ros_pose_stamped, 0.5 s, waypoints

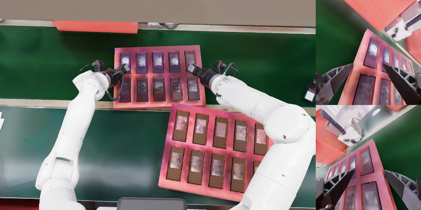R 612 -170 77, 68 37 -64, -8 -82 -56, 80. L 592 172 76, 62 -28 -74, 26 -81 53, 80. Camera 97 -10 1067, 34 1 -94, 3 -100 0
right_pose: {position: {x: 0.6117, y: -0.1696, z: 0.0765}, orientation: {x: -0.893, y: 0.141, z: -0.337, w: 0.261}}
right_gripper: {position: 0.0796}
left_pose: {position: {x: 0.5923, y: 0.1721, z: 0.0755}, orientation: {x: 0.906, y: 0.216, z: 0.287, w: 0.223}}
left_gripper: {position: 0.0796}

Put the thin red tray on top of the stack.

right_pose: {position: {x: 0.6239, y: -0.1562, z: 0.1594}, orientation: {x: -0.891, y: 0.134, z: -0.336, w: 0.273}}
left_pose: {position: {x: 0.6057, y: 0.1561, z: 0.1587}, orientation: {x: 0.903, y: 0.207, z: 0.288, w: 0.242}}
